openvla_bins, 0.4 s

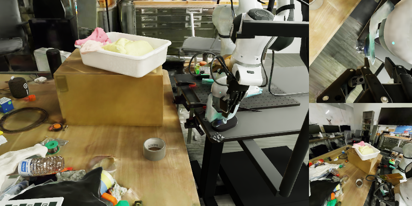R 261 31 858, -7 77 64, 73 -39 55, 35. Camera 659, 0 -87 -50

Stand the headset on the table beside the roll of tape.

126 130 133 128 128 128 102
